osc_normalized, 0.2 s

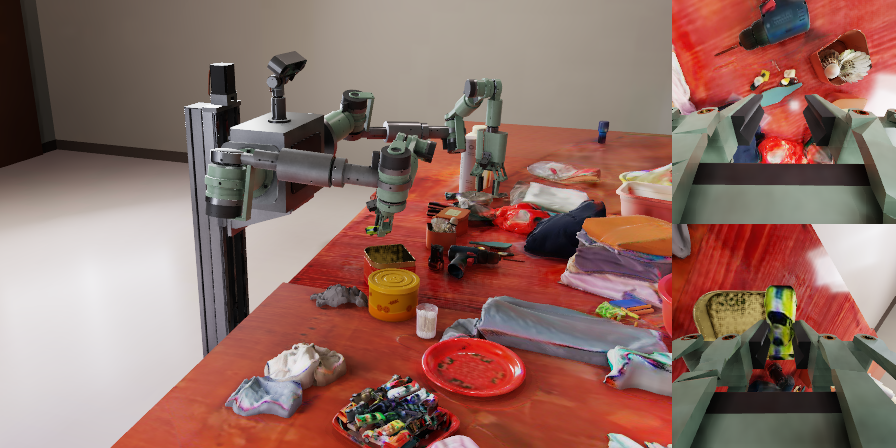R 325 88 172, -27 39 -88, -49 73 48, 22. L 572 450 215, 0 0 -100, -96 28 0, 43. Base. Camera 908 -1717 874, -35 87 -34, 93 37 0

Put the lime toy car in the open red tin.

[0.101, 0.108, -0.267, 0.012, -0.017, 0.005, 1.00, 0.000, 0.000, 0.000, 0.000, 0.000, 0.000, -0.16, 0.000, 0.000, 0.000]
